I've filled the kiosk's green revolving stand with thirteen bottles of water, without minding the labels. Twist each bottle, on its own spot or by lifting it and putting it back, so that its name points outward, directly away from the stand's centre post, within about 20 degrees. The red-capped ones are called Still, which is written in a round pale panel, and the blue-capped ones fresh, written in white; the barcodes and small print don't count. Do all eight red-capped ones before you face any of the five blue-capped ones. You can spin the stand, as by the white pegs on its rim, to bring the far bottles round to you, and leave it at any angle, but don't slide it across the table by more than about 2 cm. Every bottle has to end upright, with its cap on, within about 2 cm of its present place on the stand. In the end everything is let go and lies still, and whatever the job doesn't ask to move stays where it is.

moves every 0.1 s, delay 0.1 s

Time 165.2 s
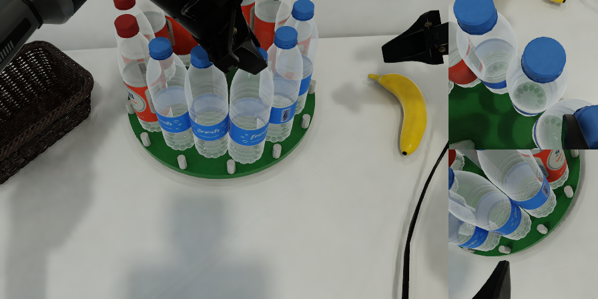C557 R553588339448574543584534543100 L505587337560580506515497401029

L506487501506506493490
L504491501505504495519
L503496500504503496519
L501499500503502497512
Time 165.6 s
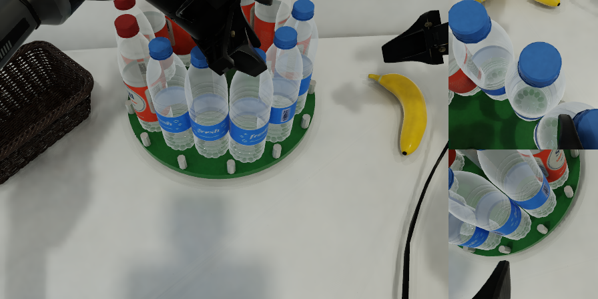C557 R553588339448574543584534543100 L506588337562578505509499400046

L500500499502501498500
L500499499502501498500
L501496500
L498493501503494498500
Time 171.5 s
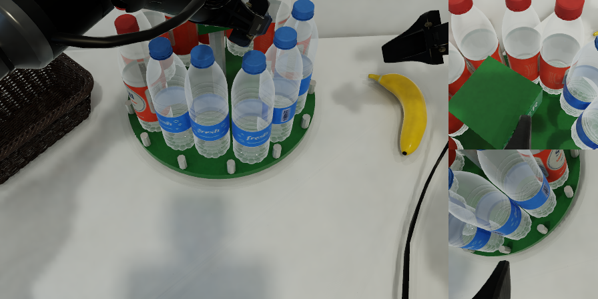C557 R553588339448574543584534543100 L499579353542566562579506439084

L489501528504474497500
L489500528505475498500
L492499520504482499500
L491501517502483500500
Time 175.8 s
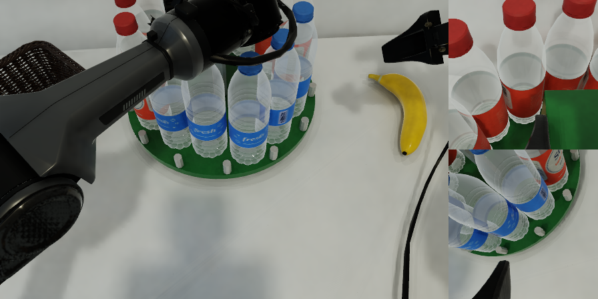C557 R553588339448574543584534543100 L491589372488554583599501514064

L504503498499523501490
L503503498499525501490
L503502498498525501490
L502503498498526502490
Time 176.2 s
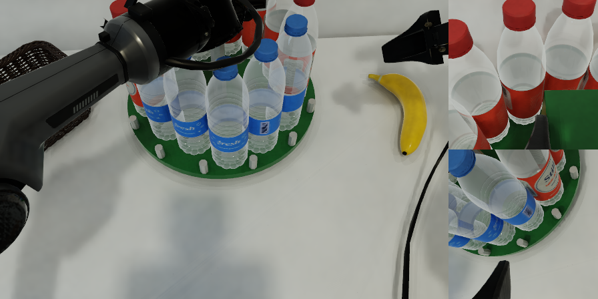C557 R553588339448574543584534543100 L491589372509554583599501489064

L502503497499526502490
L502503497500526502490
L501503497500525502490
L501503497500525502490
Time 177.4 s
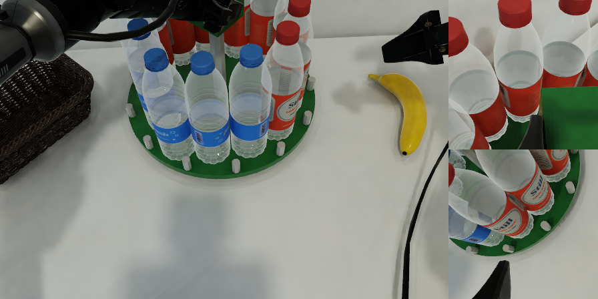C557 R553588339448574543584534543100 L494590370555557561574502432083

L497497502
L496496502
L497496502
L497491502499495500500
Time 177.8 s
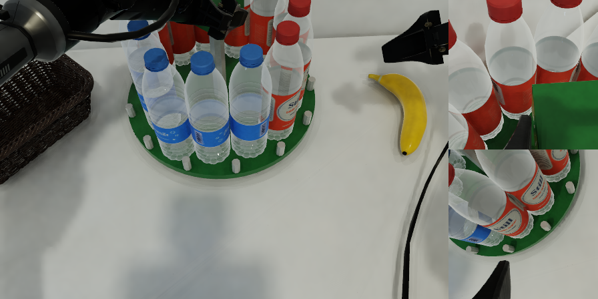C557 R553588339448574543584534543100 L494590370555557561573501432084

L498485501498492501500
L498477501497489501500
L499471500498488502500
L502472493497488502500
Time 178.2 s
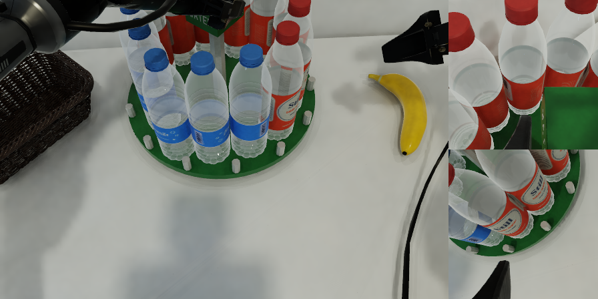C557 R553588339448574543584534543100 L493586371548560564580500440084

L504475487497488502500
L507483477497488502464
L509486472498488501464
L509489469499487501478
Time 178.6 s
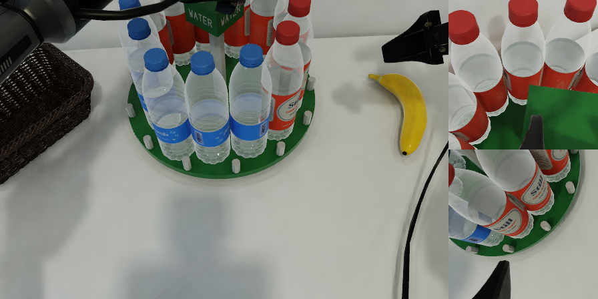C557 R553588339448574543584534543100 L495581365538564566587499451052

L509493468499487501500
L508496468498487502500
L508497468498488502500
L508496468498488501500
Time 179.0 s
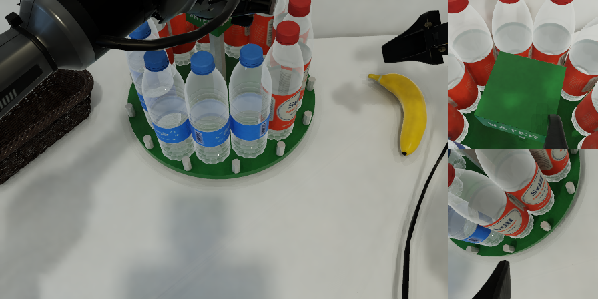C557 R553588339448574543584534543100 L499580354528568568593499463048

L507496470498488501500
L504495479499491501500
L503494482500492501500
L504492484501493500500
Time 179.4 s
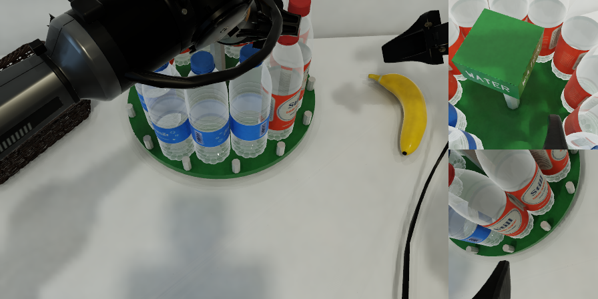C557 R553588339448574543584534543100 L502581345519571568596500473048

L504492485501493500500
L504492487501494500500
L502493493502496500500
L501494495502496501500
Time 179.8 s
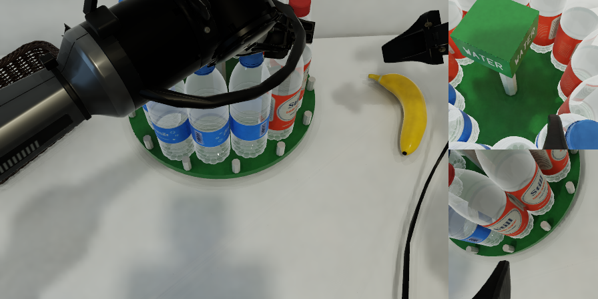C557 R553588339448574543584534543100 L504580340515572568598499479048

L502495495501496501500
L502496494501495501500
L503497494501495501500
L503497494501495501500
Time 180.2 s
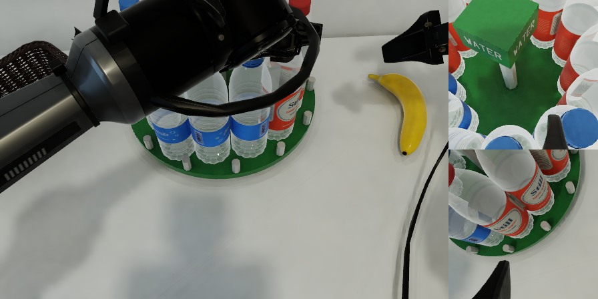C557 R553588339448574543584534543100 L504580338512573568599500483048

L502496496501496501500
L501496499
L500496501
L500497502
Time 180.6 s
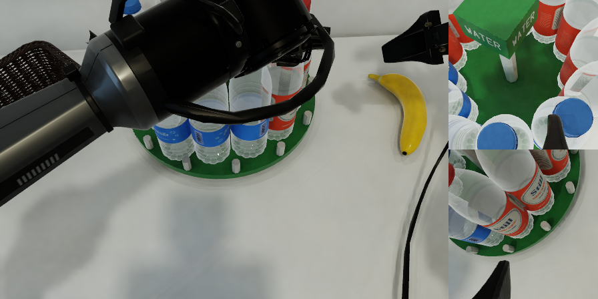C557 R553588339448574543584534543100 L505580336509573567599500486048

L500497502
L500496502
L500497501
L500498501
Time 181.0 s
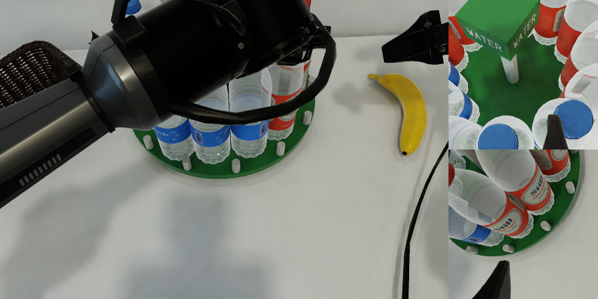C557 R553588339448574543584534543100 L505579337509572568599501486048

hold
hold
hold
L499510505500496500500
L499520511500492500500
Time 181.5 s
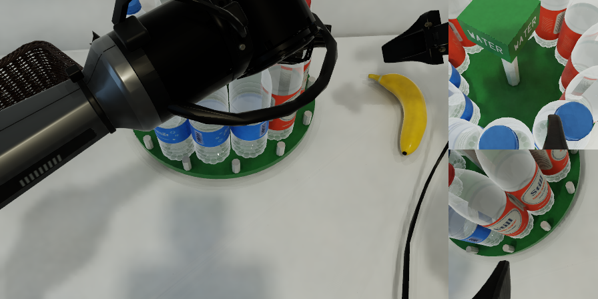C557 R553588339448574543584534543100 L505579337508572569599501487048

L499525511500490500500
L498526509499490500500
L498520505499493500500
L498513502500495500500
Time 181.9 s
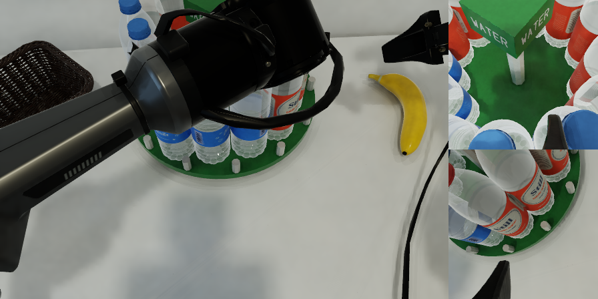C557 R553588339448574543584534543100 L505586340501572569600500498048

L498508500500497501470
L498505500500499501470
L498504499499500501484
L499504499499500501490
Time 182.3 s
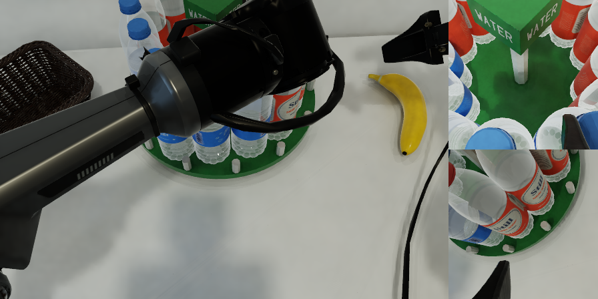C557 R553588339448574543584534543100 L505587341499571570600500501029

L499504499499500501490
L499504499499500501490
L501489503502505501490
L503474507504510500490
L504471508504517500490
L506468507505523499490
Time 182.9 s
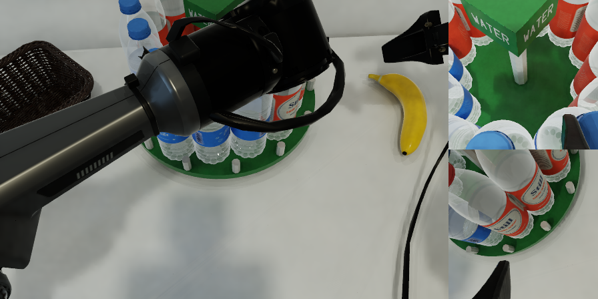C557 R553588339448574543584534543100 L505587341502572569600504493029

L506468506506526496490
L507468505507528495490
L507467504507528494490
L508467503508528494490
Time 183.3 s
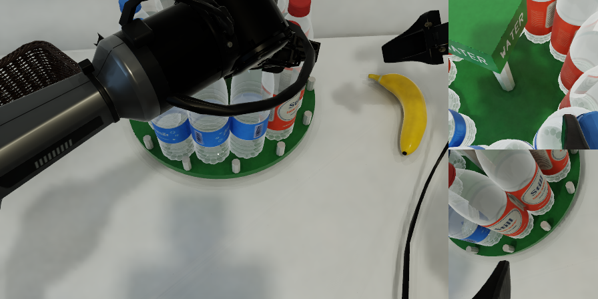C557 R553588339448574543584534543100 L506587342519575563594504467029

L508466501509527493490
L508465501509527492490
L508465501509526492490
L508465501509526492490
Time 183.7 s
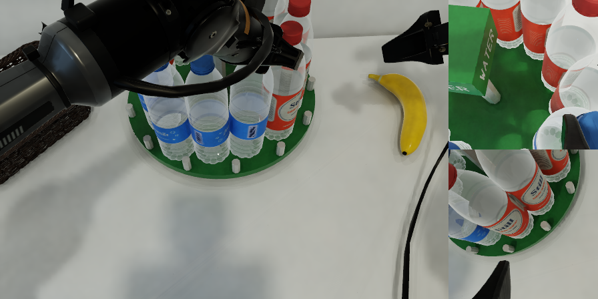C557 R553588339448574543584534543100 L506587341536576554582502442029

L507465501510525492490
L506466501510525492490
L505466501509524492490
L505467501508524492490
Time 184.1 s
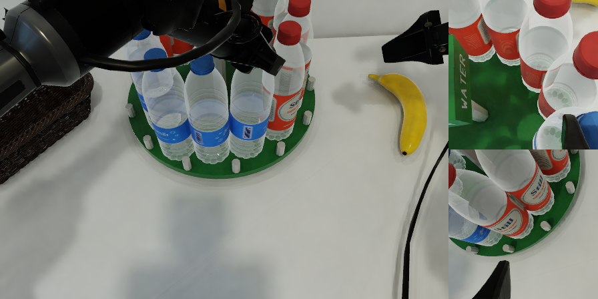C557 R553588339448574543584534543100 L506587340551576541562501421029

L506468501507524492490
L506469501507524493490
L506469500507524493490
L506469499506524492490
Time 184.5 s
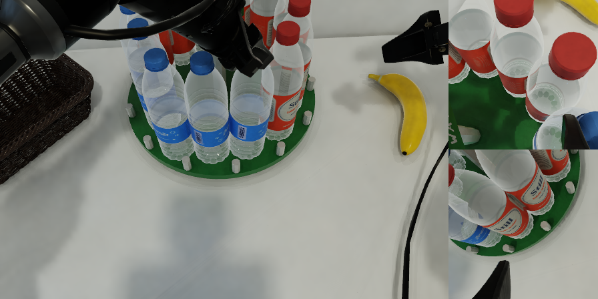C557 R553588339448574543584534543100 L507587340561576524537499407029

L506469498506524492490
L506470497506525492490
L506470497506516492490
L506470498506508492490
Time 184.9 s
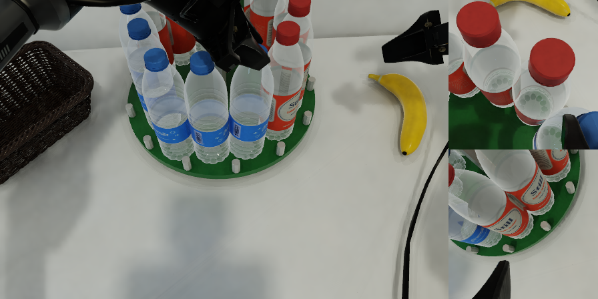C557 R553588339448574543584534543100 L507587339565575506512498401029

L506479499505505492490
L505487500505506492490
L505487501505505492490
L503491501504503494519
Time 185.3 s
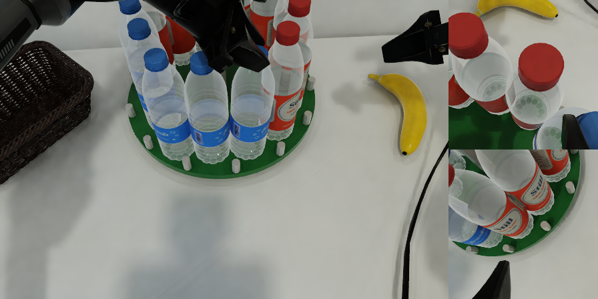C557 R553588339448574543584534543100 L507587338567574503506499400029

L502496500502502497519
L500499500502501498512
L499502500
L499503501501501499500
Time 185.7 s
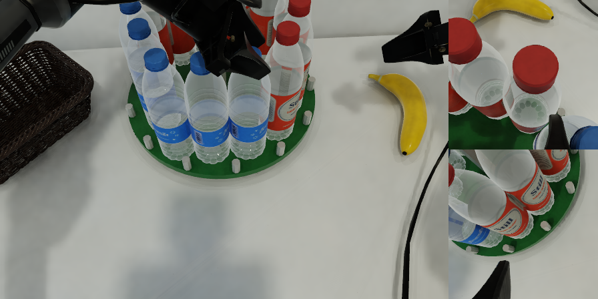C557 R553588339448574543584534543100 L507589337567574501503499400047

L499498502
L497494503502492498500
L494494504502484498500
L495493504502484498500
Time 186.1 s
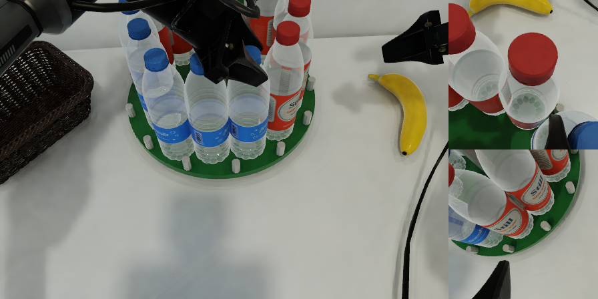C557 R553588339448574543584534543100 L505591337567574505508499400047

L497491504503481497500
L500491503503479497500
L501491504502475497500
L501491505502474497500
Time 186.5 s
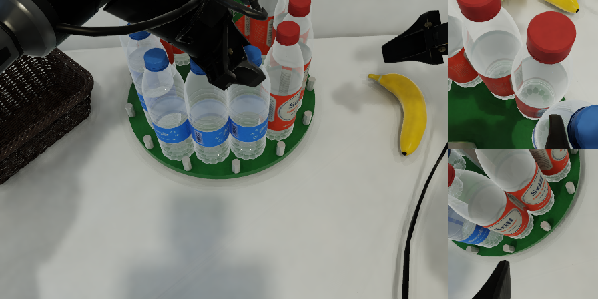C557 R553588339448574543584534543100 L504591337564575520530500405047

L501491505502473497500
L501491505503473497500
L500490505503473497500
L500490505503473497500
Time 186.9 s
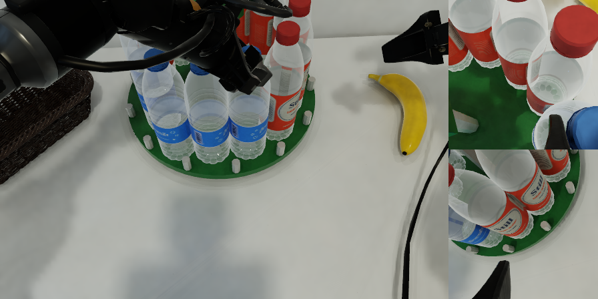C557 R553588339448574543584534543100 L505591338555575538556501417047

L499491504502481497500
L499491503502490497500
L500492501502496497500
L501492501502498497500
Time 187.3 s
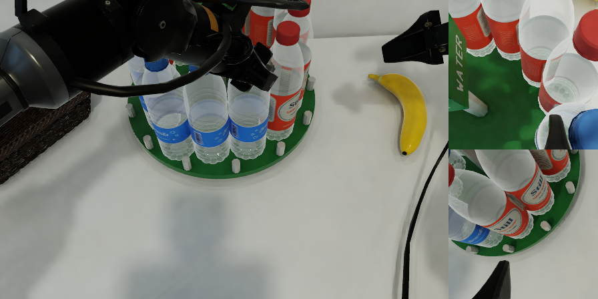C557 R553588339448574543584534543100 L505590339548575546568501427047

L501492501502499497500
L500493500502500497500
L500494500
L501495501
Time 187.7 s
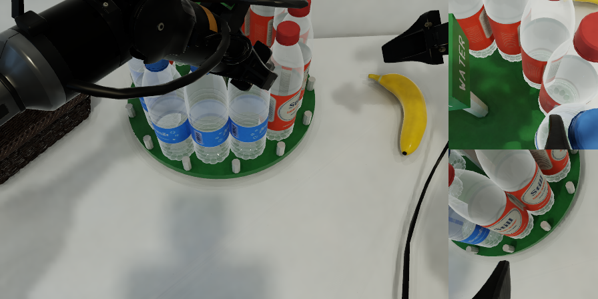C557 R553588339448574543584534543100 L504589339548573547569501427047

L502496501
L501497501
L501497500
L501498500
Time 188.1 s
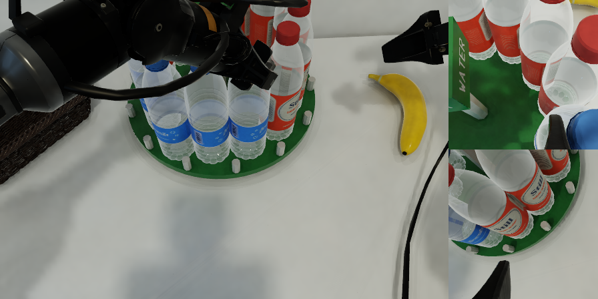C557 R553588339448574543584534543100 L505589339549573548568501427047

L500498501
hold
hold
L500499501499495501500
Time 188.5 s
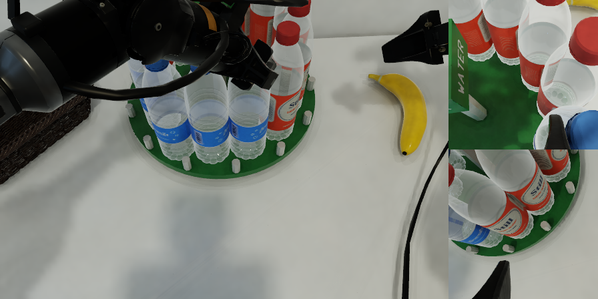C557 R553588339448574543584534543100 L505589338550573548568501427047

L499499501498490501500
L499501501498488502500
L498505500497488504500
L497506499497491504500
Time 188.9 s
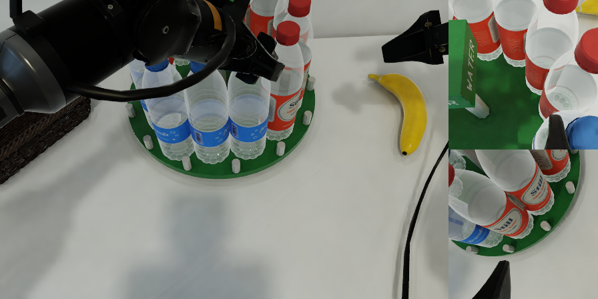C557 R553588339448574543584534543100 L505586339545572553576500435047

L495507499497494504500
L496508499498497503472
L497508499498499503472
L498508499498499503485
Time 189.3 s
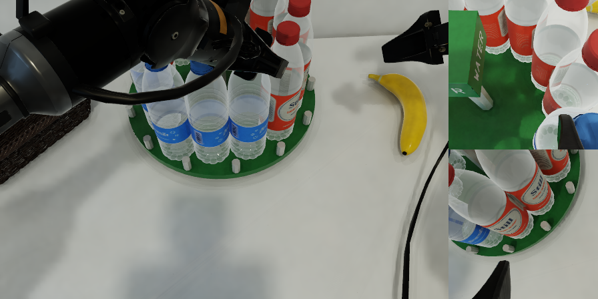C557 R553588339448574543584534543100 L504586339542573554579500438030

L498508499498499503490
L498508499498499503490
L499507499498500503490
L503490503502504501490
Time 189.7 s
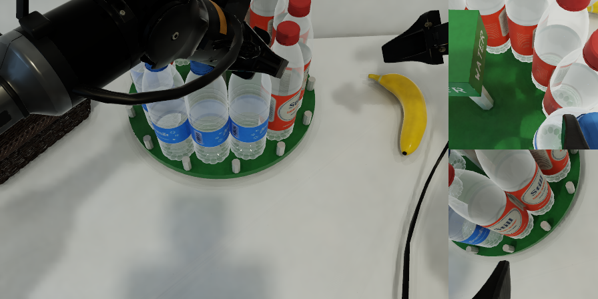C557 R553588339448574543584534543100 L504586339542573554579500439030

L507473507505508498490
L508471507505515498490
L507469506505520497490
L506470505506523496490
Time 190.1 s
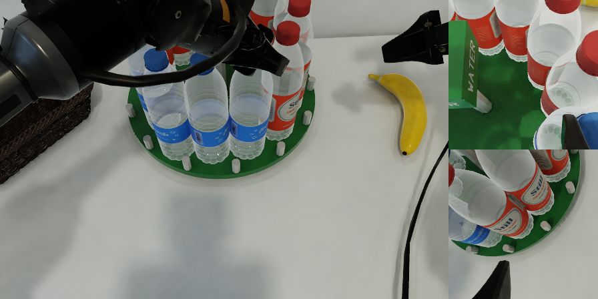C557 R553588339448574543584534543100 L506586340546576546570501429030

L507471505506525495490
L506472504507525495490
L506473502507525494490
L506474500506525494490
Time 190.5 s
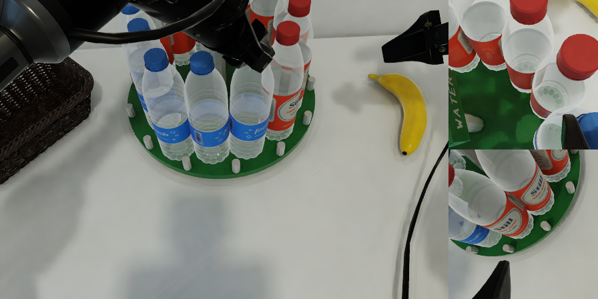C557 R553588339448574543584534543100 L507586340556577530547500412030

L506474499506525494490
L506474498505525493490
L506475498505524493490
L506475498505516493490
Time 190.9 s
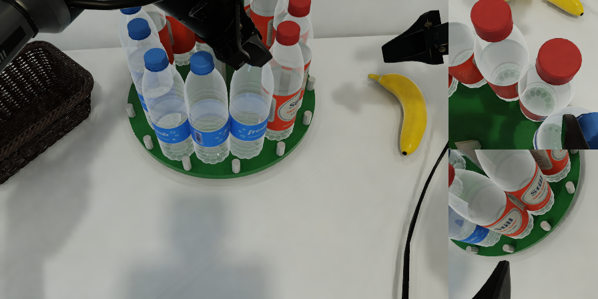C557 R553588339448574543584534543100 L507586339562577511520498402030

L505475498505508493490
L505483499505505493490
L504492501505507493490
L501502499503507496518
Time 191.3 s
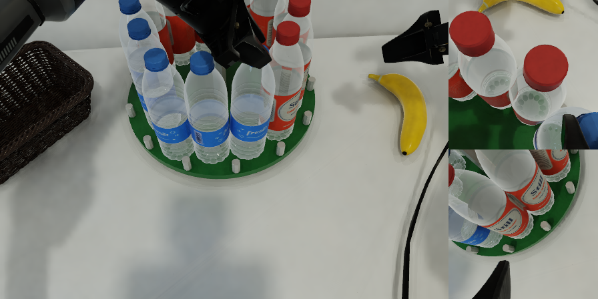C557 R553588339448574543584534543100 L507586338564576505510499400030

L497510498502505499518
L498496499501494499512
L498480501501484499500
L495470501501476498500
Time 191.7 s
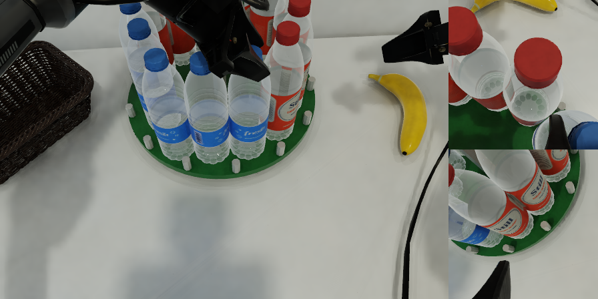C557 R553588339448574543584534543100 L506587338564576507512499401046

L492471499502474498500
L488481498502473498500
L486489499501473498500
L485494499501473498500
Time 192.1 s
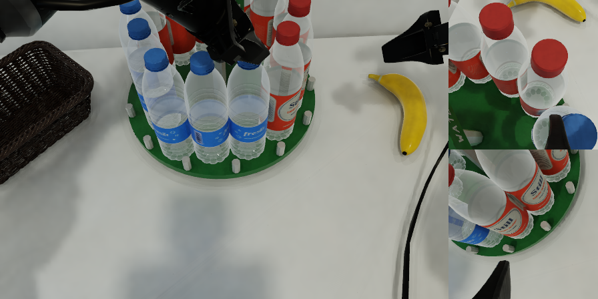C557 R553588339448574543584534543100 L503580337559576526539501408046

L485496500501473498500
L485496499502473498500
L485496499502473498500
L485495499502474497500
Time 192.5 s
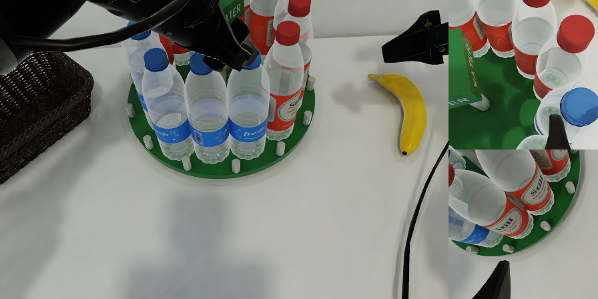C557 R553588339448574543584534543100 L498580335548577542565501424046

L484495500502474497500
L485495500503475498500
L487495500503477498500
L488495500502482498500
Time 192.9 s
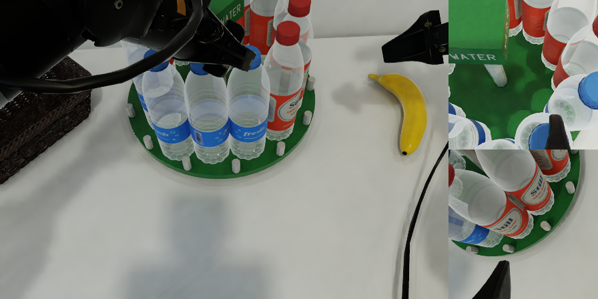C557 R553588339448574543584534543100 L494580335535576555583501444046

L488497499501482498500
L488498497501481499500
L489499497501483499500
L490498498501481500500
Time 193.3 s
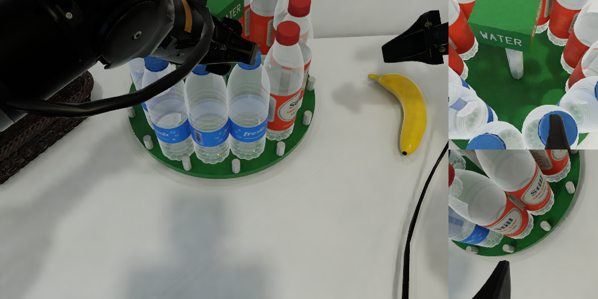C557 R553588339448574543584534543100 L491579334525575562593501462046

L490498499500478500500
L493498499500483500500
L496499501500490500500
L498500502501497500500
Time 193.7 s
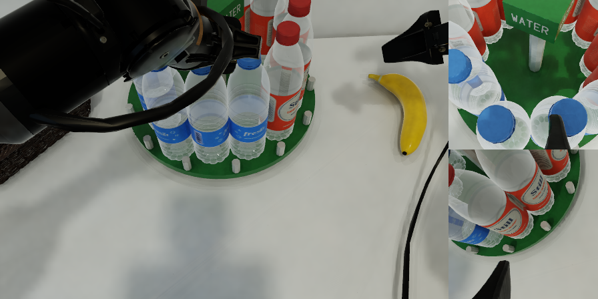C557 R553588339448574543584534543100 L489579334513575565598501480046

hold
hold
hold
L500500501500494500500
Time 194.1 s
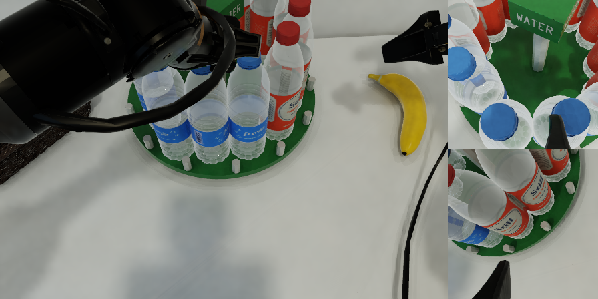C557 R553588339448574543584534543100 L489578334512575566598501480046

L500500501499489500500
L499511506498485500500
L496521512497483500500
L496524512498484500500
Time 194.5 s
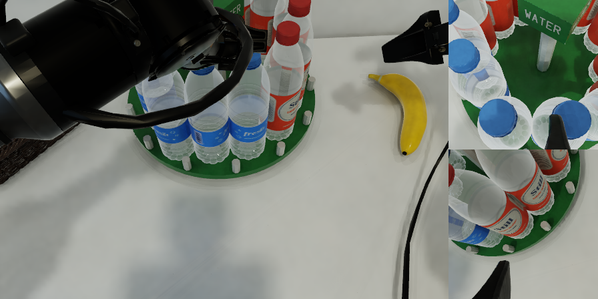C557 R553588339448574543584534543100 L489581336504575566600501494046

L497522509498485500500
L496514505499490500500
L497509501499493500500
L498504500500497500472
